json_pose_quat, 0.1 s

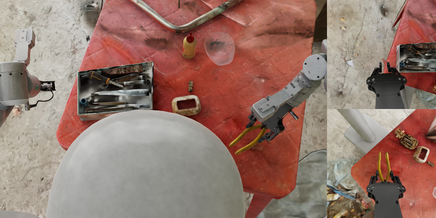R 409 -226 79, -37 41 -83, 75 66 -1, 44. L 439 365 122, 41 10 -91, 24 -97 0, 19. Camera -18 -25 1108, 41 5 -91, 13 -99 0
{"right": {"position": [0.409, -0.226, 0.079], "rotation": [0.264, -0.396, -0.872, -0.113], "gripper": 0.044}, "left": {"position": [0.439, 0.365, 0.122], "rotation": [0.026, -0.969, -0.118, -0.215], "gripper": 0.019}}

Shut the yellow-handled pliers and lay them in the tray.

{"right": {"position": [0.414, -0.188, 0.083], "rotation": [0.265, -0.412, -0.862, -0.126], "gripper": 0.000}, "left": {"rotation": [0.026, -0.969, -0.117, -0.215], "gripper": 0.018}}
